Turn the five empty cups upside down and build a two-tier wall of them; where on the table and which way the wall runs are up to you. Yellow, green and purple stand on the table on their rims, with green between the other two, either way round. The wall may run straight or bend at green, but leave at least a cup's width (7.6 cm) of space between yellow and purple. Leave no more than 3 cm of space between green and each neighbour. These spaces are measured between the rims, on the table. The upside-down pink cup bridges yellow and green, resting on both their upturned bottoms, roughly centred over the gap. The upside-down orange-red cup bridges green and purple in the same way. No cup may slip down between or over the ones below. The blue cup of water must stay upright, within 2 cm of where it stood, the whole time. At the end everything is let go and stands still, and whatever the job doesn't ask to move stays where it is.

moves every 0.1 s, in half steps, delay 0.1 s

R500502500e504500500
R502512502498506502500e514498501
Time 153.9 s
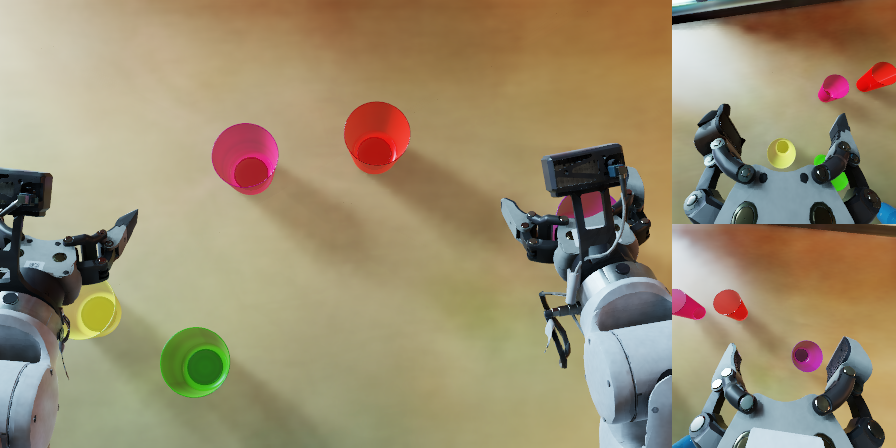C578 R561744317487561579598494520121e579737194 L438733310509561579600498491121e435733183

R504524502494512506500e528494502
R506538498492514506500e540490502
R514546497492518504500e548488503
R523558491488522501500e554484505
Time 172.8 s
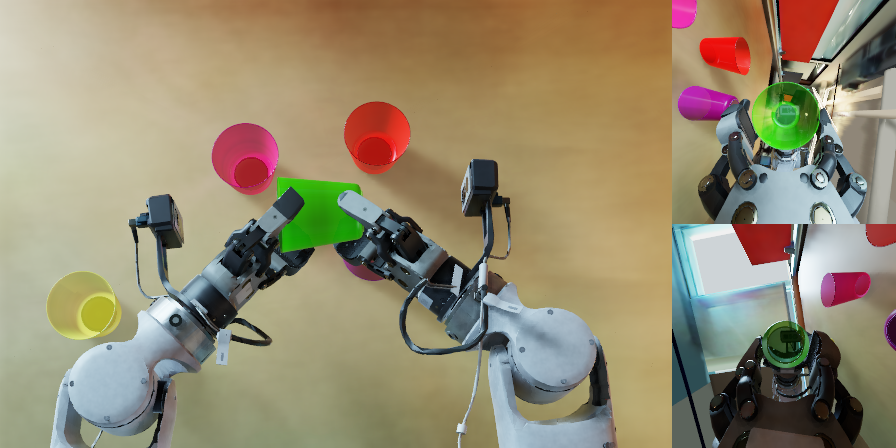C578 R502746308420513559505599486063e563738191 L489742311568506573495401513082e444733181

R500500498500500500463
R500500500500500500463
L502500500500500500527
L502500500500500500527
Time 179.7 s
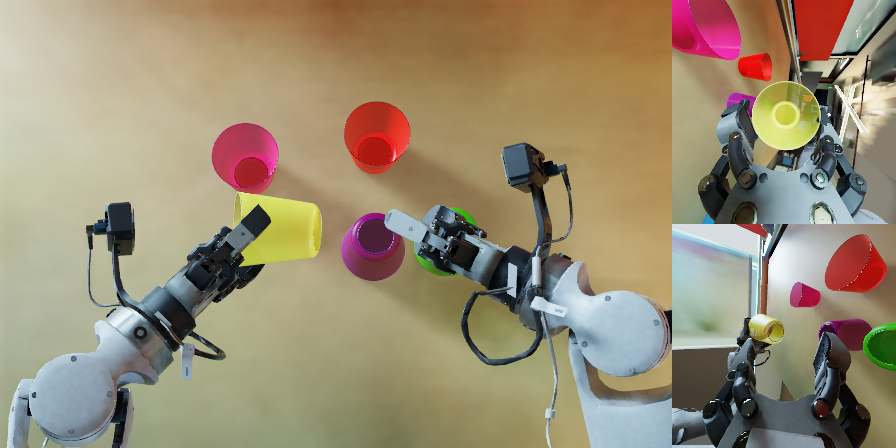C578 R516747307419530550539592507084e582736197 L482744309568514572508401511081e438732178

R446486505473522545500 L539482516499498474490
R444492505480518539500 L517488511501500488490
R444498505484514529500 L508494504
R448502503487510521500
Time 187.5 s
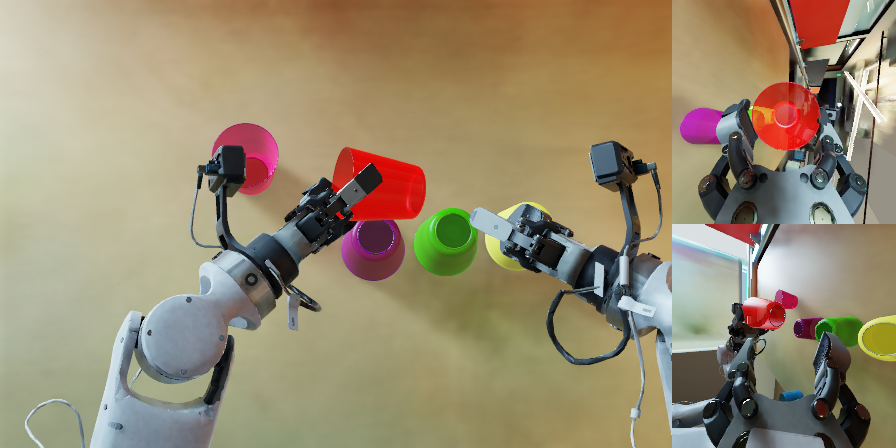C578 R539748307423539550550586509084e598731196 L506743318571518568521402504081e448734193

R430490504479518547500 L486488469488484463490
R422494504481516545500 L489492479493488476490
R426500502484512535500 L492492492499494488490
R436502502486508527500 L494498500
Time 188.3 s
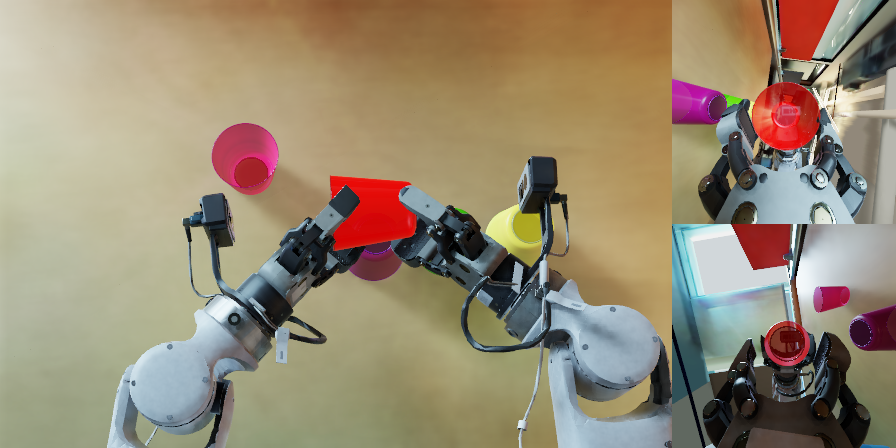C578 R515745309420513559505599486084e575737192 L503743312567506574496401512081e453733182

L500496502
hold
hold
hold
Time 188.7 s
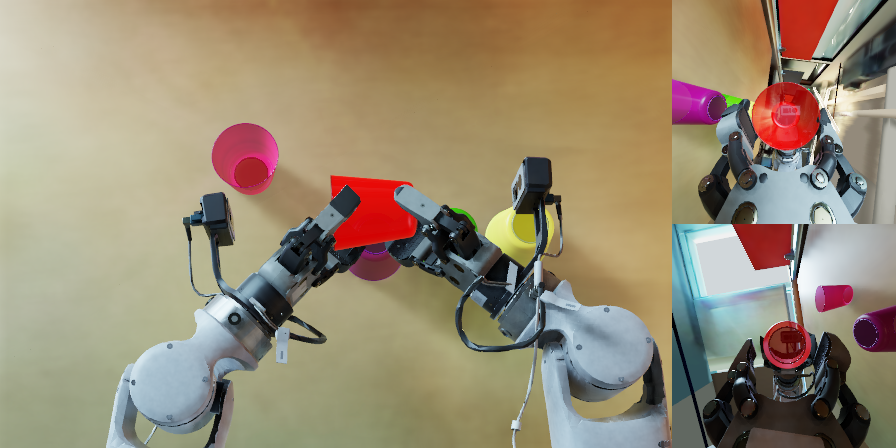C578 R515745309420513559505599486084e574737192 L503743312567506574496401512081e453733182

hold
hold
hold
R500502500500500500460
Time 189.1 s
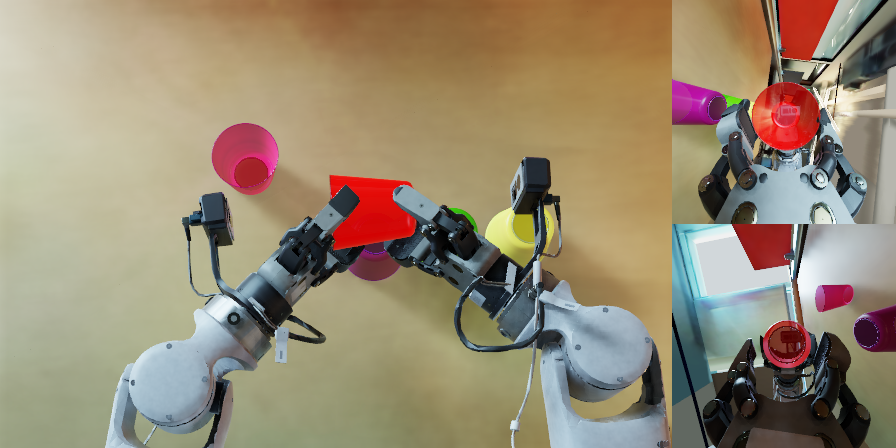C578 R515746309420513559505599486084e573737192 L503743312567506574496401512081e452733182

R500502500500500500460
R500500500500500500460
R500500500500500500464
R500500500500500500464
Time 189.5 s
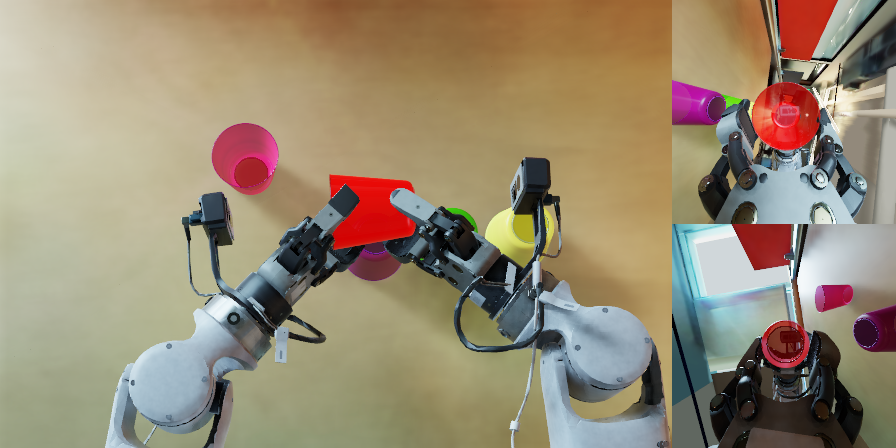C578 R515746309420513559505599486062e574737192 L503742312567506574495401512081e452733182

R500500500500500500464
R528500502502498492490 L500500500498500500527
R554502503505496486490 L500500500498500500528
R552502505512492465490 L474498497501500512524
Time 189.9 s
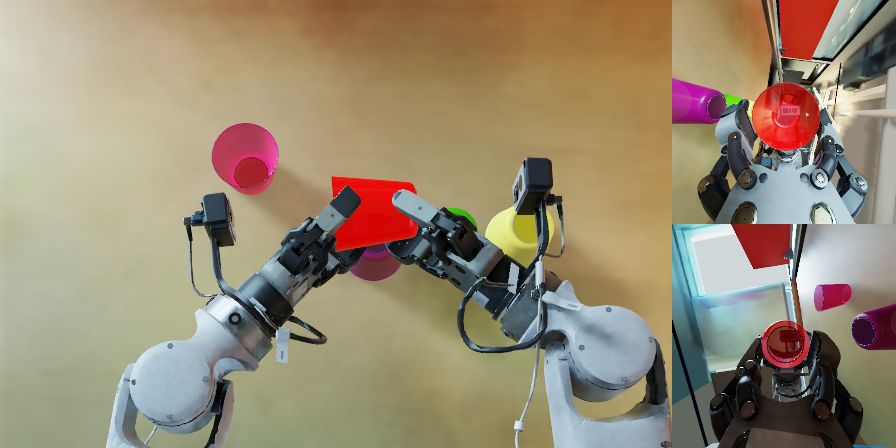C578 R517746309420514558508599486062e576737192 L503743312568506573495401513092e452733182

R526500505517488451490 L453498489501502524507
R506492500521484445490 L446494499500502540500
R502496500521484445490 L451490511501504550500
R500496500521484443490 L463478524503506552500
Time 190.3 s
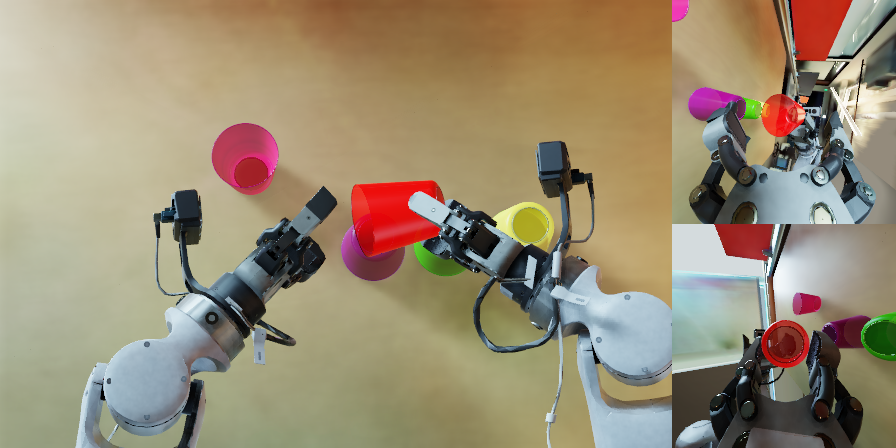C578 R523747309425538554545589500062e588735198 L494742312565524572522403513107e443733184

R500494500521484443490 L466478528503506554500
R500492498521482445490 L470484530503506556500
R502494498519482445490 L472490531503506556500
R502496500519484443490 L472506531503506556500
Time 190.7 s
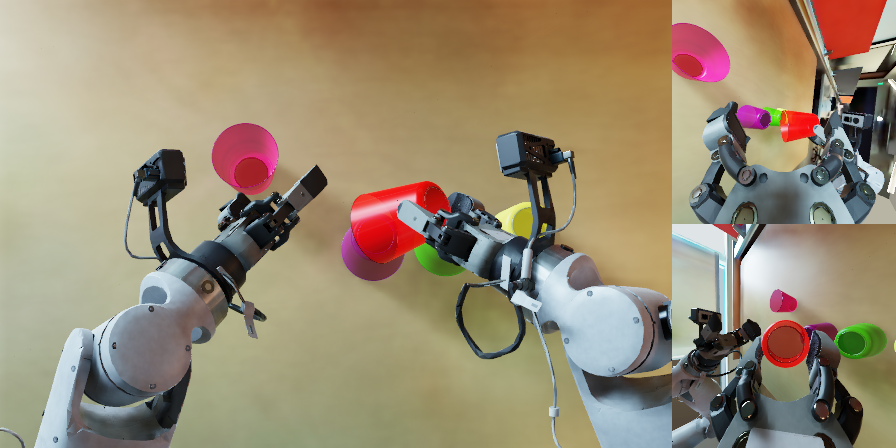C578 R524747309438558553575564517062e597730207 L488739318552548570558420512107e432732196

R500494502521484443490 L472516531503506556500
R500494500521482445490 L470538528501506556500
R500494500521482445490 L470548530501506556500e487482557
R502500502521484447490 L468564528499506556500e501486548
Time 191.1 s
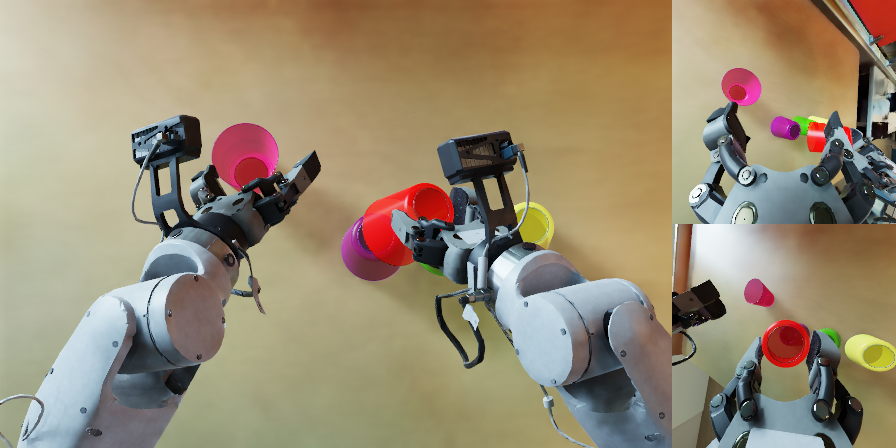C578 R525747309456571555590532530062e603725217 L484744323534563570583445509107e425729208

R500506502519486449490 L472572529499504554500
R500522502514490461490 L472574527499504552500
R498532502509490474490 L473572525497504552500
R502526502503496486490 L479554517498504538500e527498522
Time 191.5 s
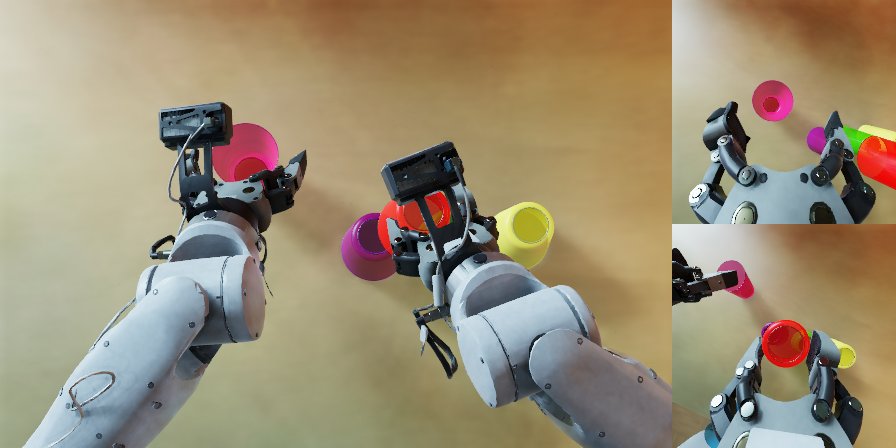C578 R525749309474575561592500540062e604721226 L479758329510572569598480506107e426726217

R502510502 L489536511499504526500e532506506
R502498504 L496520504497500510500
L498510500
hold
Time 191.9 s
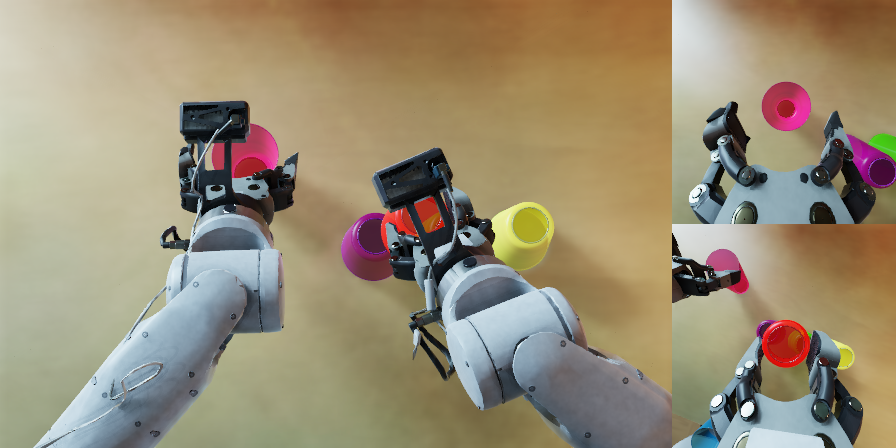C578 R525752309476576561591496541062e604721226 L477764331500573568600496504107e429726220

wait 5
R500508500 L500514504
R500516500 L500528508
R500524498 L498536508
R498526496 L498538508e527510489
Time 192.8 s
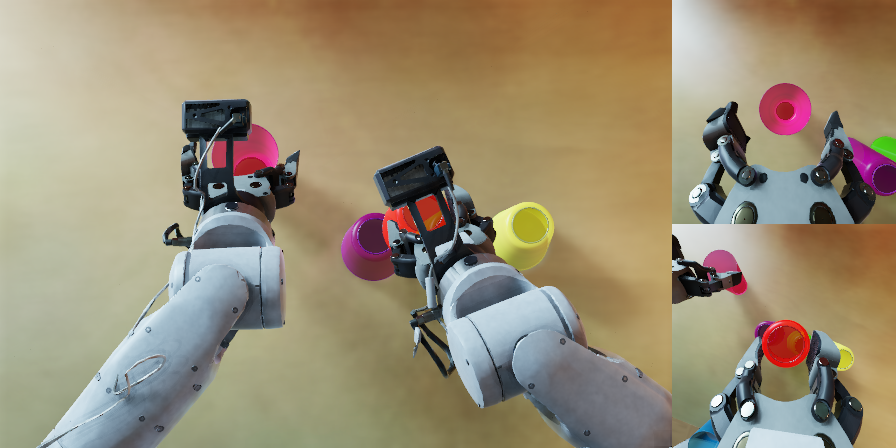C578 R525753310476575562591495541062e604721226 L477767333500573569600496505107e431726220

R498522496 L500536508e529510490
R496516496 L500534506
R496510496 L498524504
R496506496 L498518502
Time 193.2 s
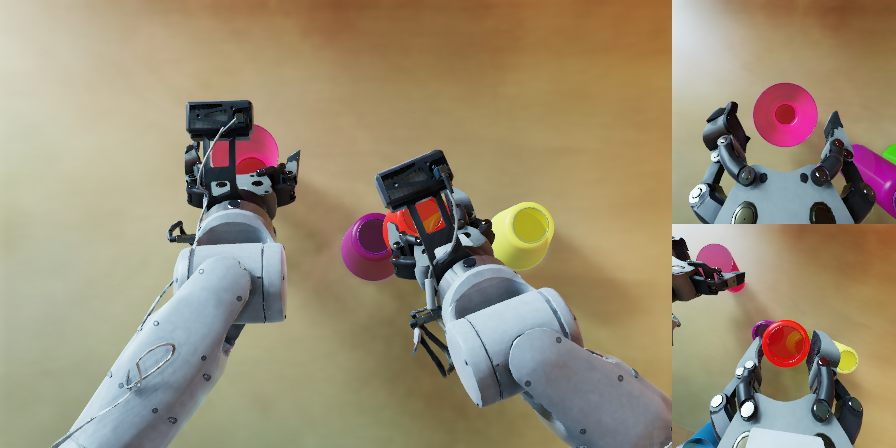C578 R525756310477575561591495541062e603722225 L477774335500573568600496505107e435727219

R496504496 L500508500
R496504496 L500504498
R496504496
R498502498
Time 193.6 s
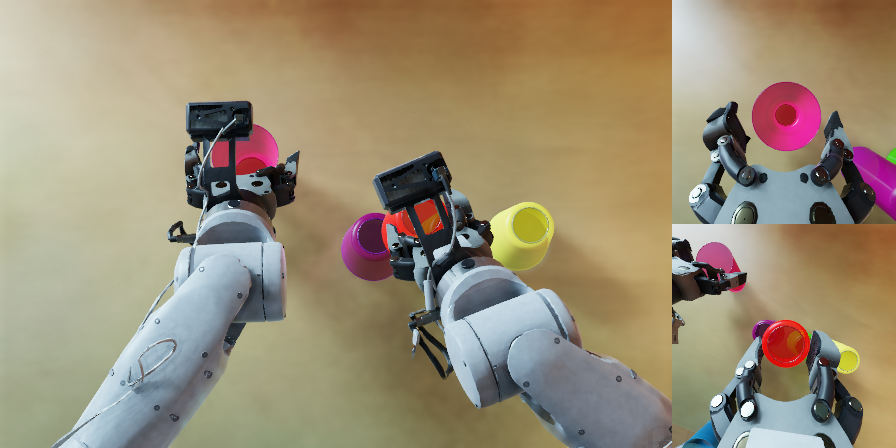C578 R525756310476575561591495541062e603722225 L477775335500573568600496505107e435727219

hold
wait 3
R500500498500500500523 L500500500502500500460
R500500500500500500523 L500500500502500500460
R500500500500500500520 L500500500500500500460
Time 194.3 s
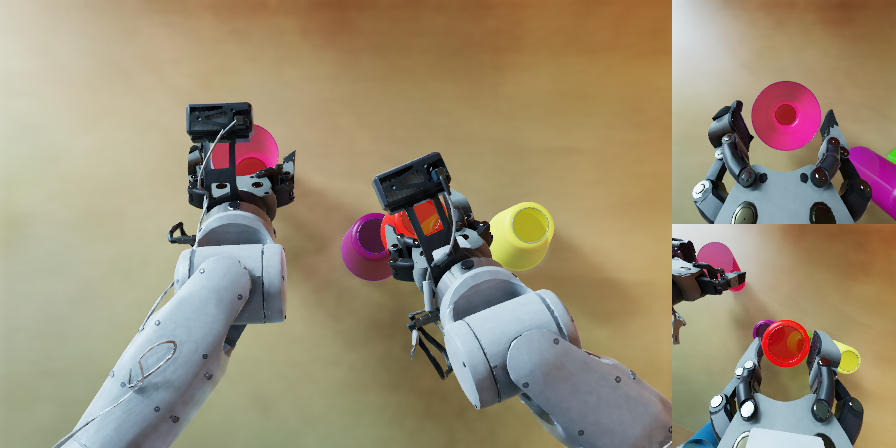C578 R525757310476575561591495541080e603722225 L477775334500573569600496505081e435728219

R502498502500500500505 L500498502500500500460
L500500502500500500460
L500500502500500500460
L502474500503500488490
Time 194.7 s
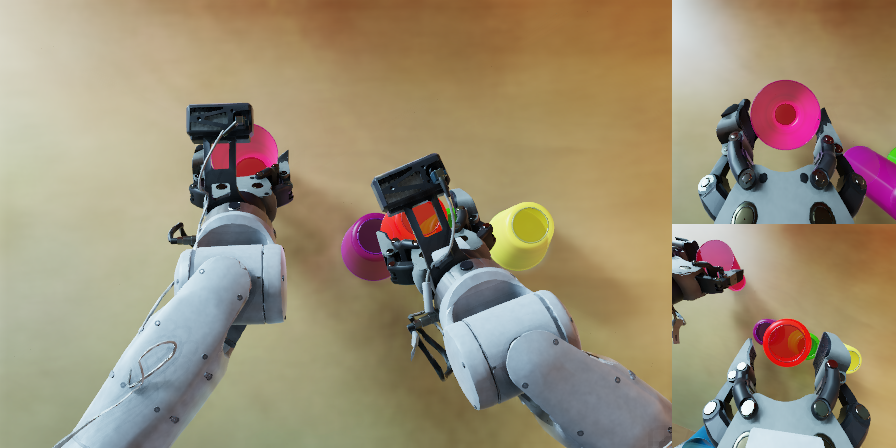C578 R525757310476576561591495541084e603722224 L477775334500573569600496505081e435728218

L504450498503502476490
L513432489506502462490
L521430479507502452490
R502470494499502514500 L530430470507502446490
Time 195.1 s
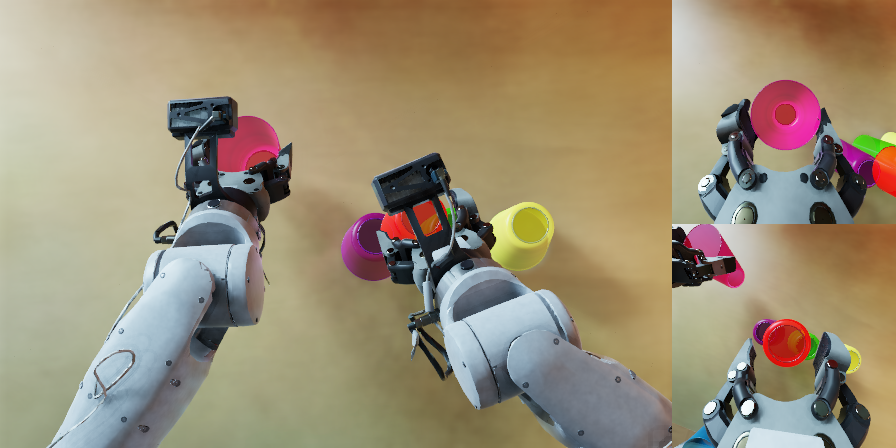C578 R525757310476576561591495541084e604722224 L479765333516569570597475502081e432729214

R505442488497502526500 L528434467507502444490
R509414484494504542500 L530436468507502444490
R509402482491506552500 L530436468507502444490e530516436
R511414489491508556500 L534434466507502444490e537514438
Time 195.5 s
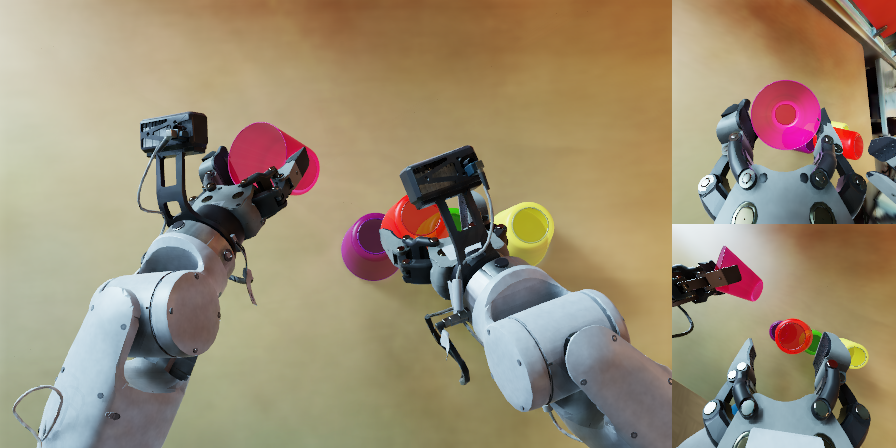C578 R525744307460571558590519540084e606722219 L485750327543553573580440497081e433732202

R506432494491508558500 L532436466507502442490
R502456500489510557500 L532436468507502444490
R498470502489510557500 L530438468505502444490
R498480504487510559500 L532436468505502444490
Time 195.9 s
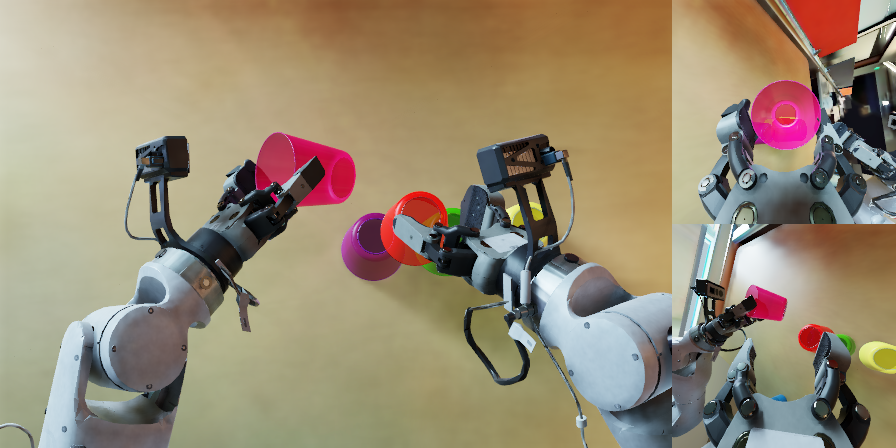C578 R524731306437553556576555534084e605726208 L490736320562527574549413491081e440734191

R498484506487510559500 L530438468505502444490
R498484508487508559500 L530440470507502446490
R496484508487508559500 L530444472507502450490
R491484510487510557500 L521460479502502464490
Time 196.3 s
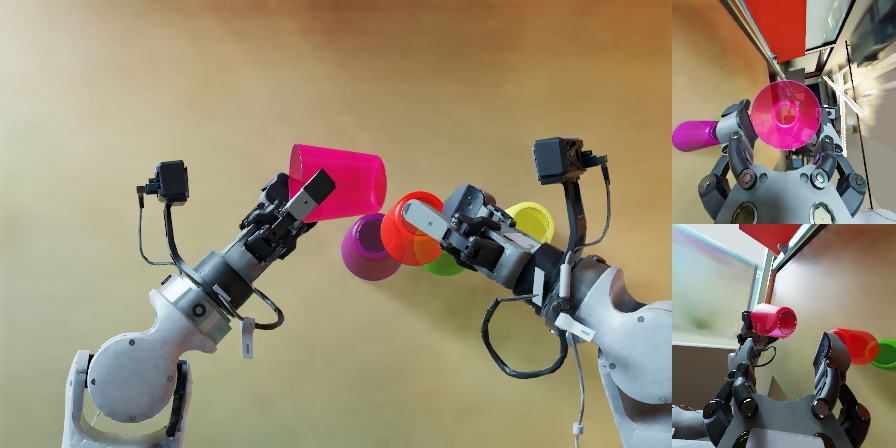C578 R523727307422528556548584525084e595732198 L496723314569497573512402485081e449733184

R484484507487508557500 L515476485501502474490
R466490506489506549500 L506488492501500488490
R453498509492506540500 L504502498
R448498505492504530500
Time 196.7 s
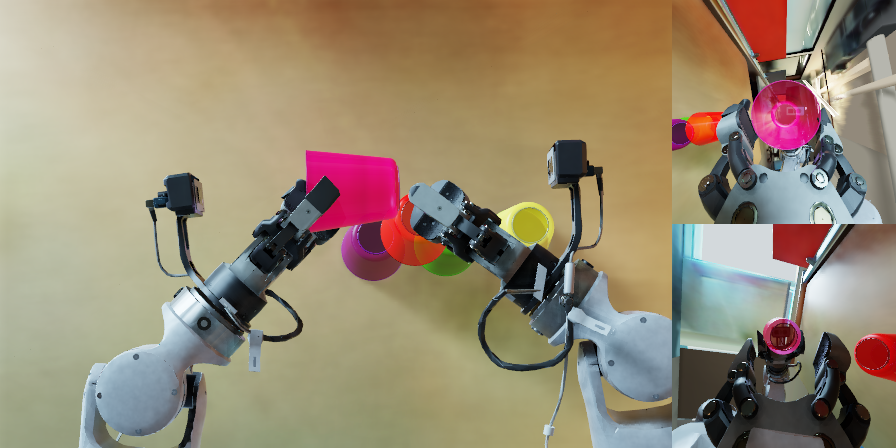C578 R518724309419502559516597517084e583736194 L498719311568486572497401484081e453733182

R450500503495502522500
R470498500497500512500 Le486502501
R486500499 Le486502501
hold
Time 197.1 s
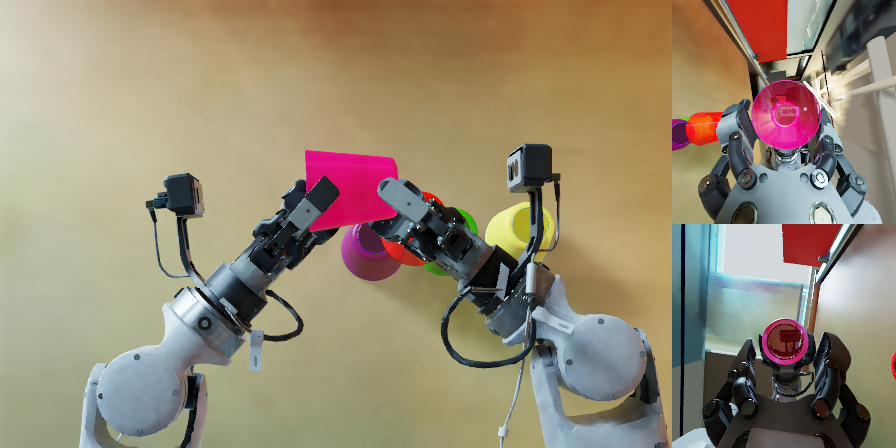C578 R510724309420494560504599514084e576737193 L498719311568487572498401484081e452733182

hold
hold
hold
hold
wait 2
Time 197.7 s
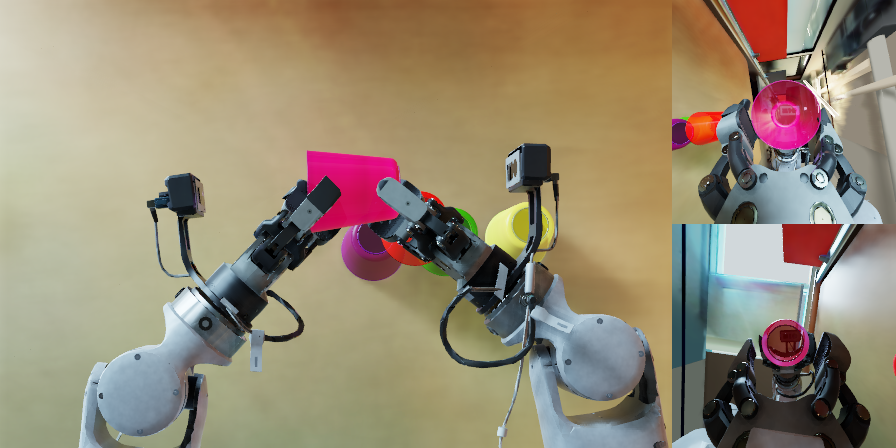C578 R510724309420494560503599514084e575737193 L498719311568487572498401484081e451733182

R500500500500500500460
R500500500500500500460
R500500500500500500460
R500500500500500500464
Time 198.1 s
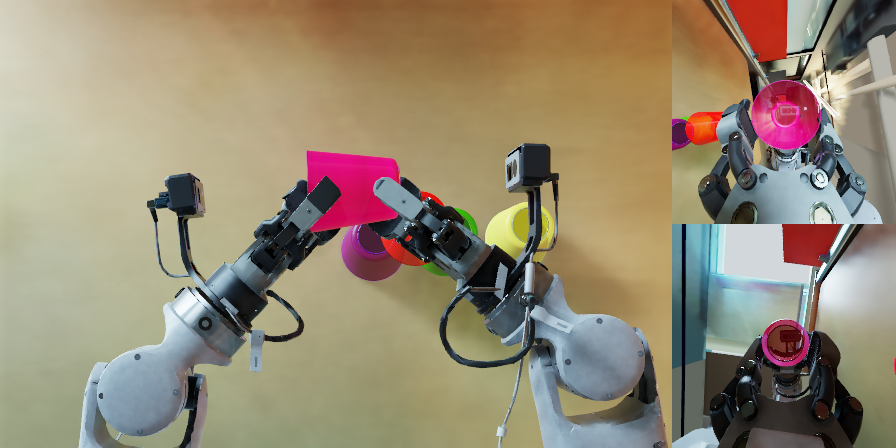C578 R510724309420494560503599514062e575737193 L498719311568487572497401484081e451733182

R500500500500500500464
R500500500500500500464
R530500502502498494490 L500500500500500500528
R560500505505498486490 L500500500500500500528
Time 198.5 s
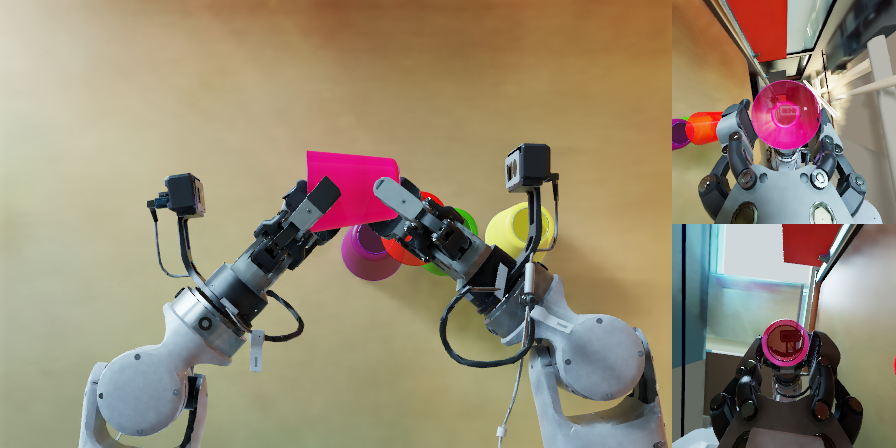C578 R510724309420494559503599514062e577737193 L498719311568486572497401484082e451733182

R570498508510496464490 L476498495500500500524
R558496505515492449490 L457498488500500500507
R550488503519488441490 L439484481
R548490505517488441490 L435470478
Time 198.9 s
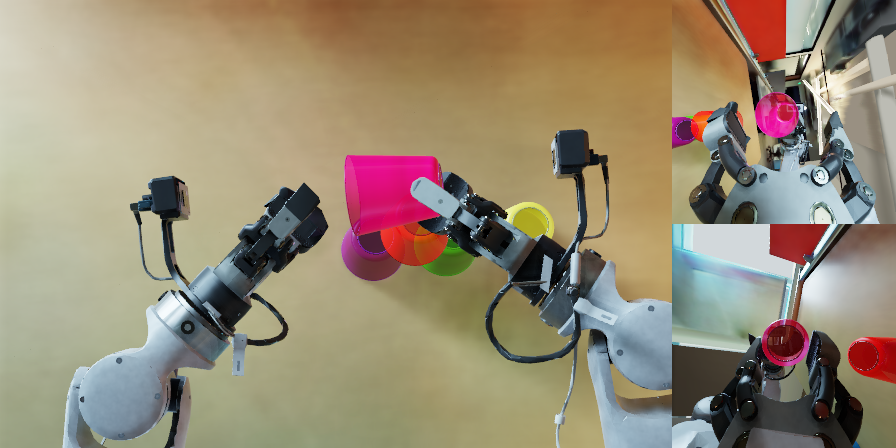C578 R522724310418511556527594521062e588734198 L493718310568486572497401484107e449733180

R546488505517488441490 L449466483
R546490505519488439490 L465474488
R544490502519488439490 L484486493
R544490502517488441490 L494496496
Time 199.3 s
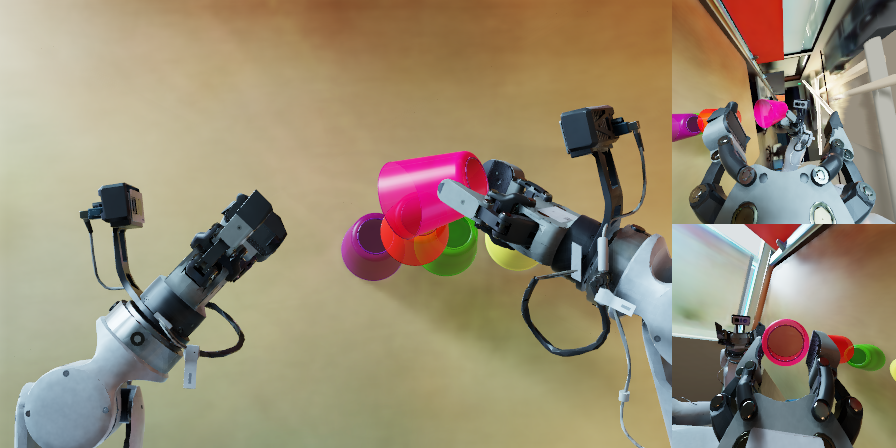C578 R531723311424539552560572534062e603727207 L484713307568486572497401484107e445733178

R544490502517486441490
R544490502517486439490
R544498502517488439490
R542504504519488441490
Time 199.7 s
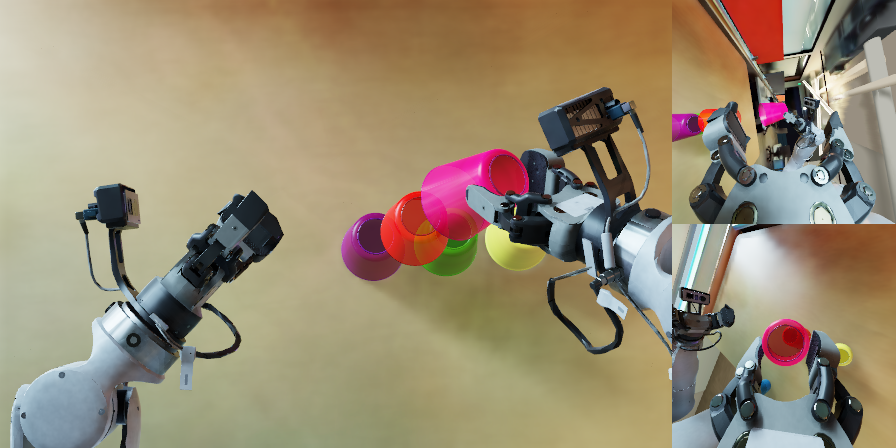C578 R540721311440562551580538547062e614717216 L484712307568486572497401484107e445733177

R536552502515488447490
R528596502513490453490
R514626495506494466490
R505634490501496480490
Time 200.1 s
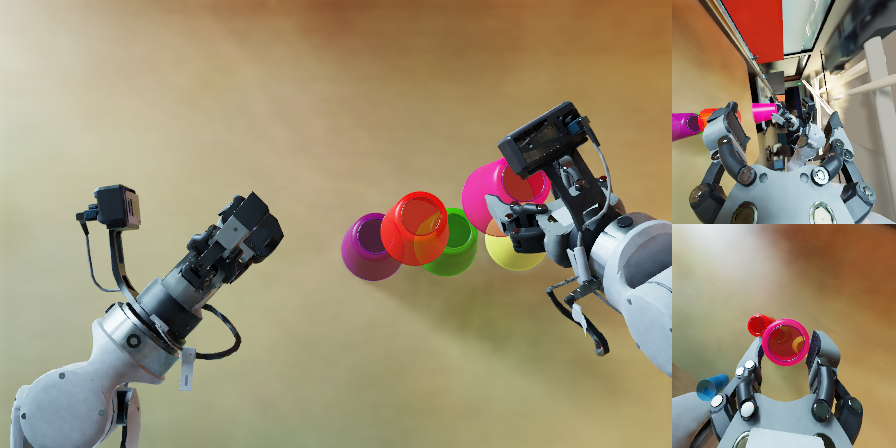C578 R546732313461573556583502555062e619711218 L484712307568486572497401484107e445733177

R503610490499496490490
R501580490496498494490
R502538496
R498516496
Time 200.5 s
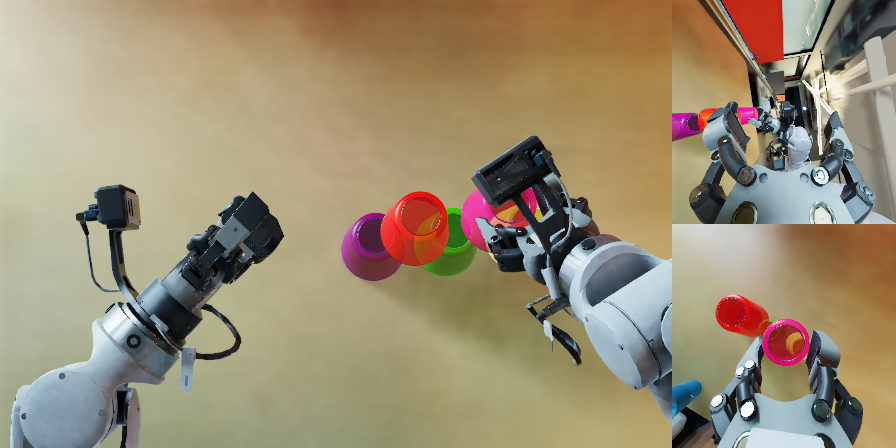C578 R547750312466575556582496556062e618713215 L484712307568486572497401484107e445733177

hold
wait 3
R500512500
R500520500
R500524498
